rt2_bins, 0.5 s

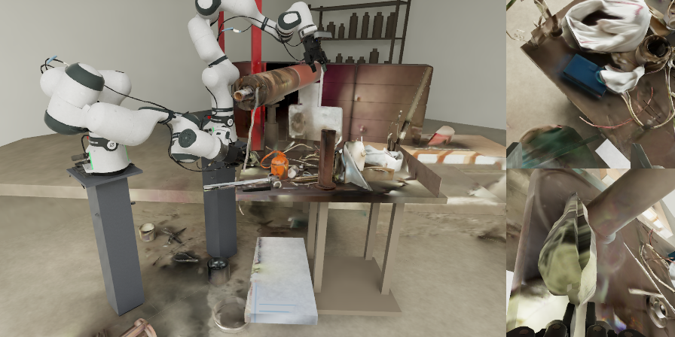R 382 128 51, -8 89 -46, 60 41 69, 13. L 352 648 386, 47 -2 -88, -1 -100 1, 89. Camera 1351 -770 505, -68 65 -35, 69 72 0

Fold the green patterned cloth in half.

0 95 118 114 121 161 118 221 128 128 128 128 128 128 0
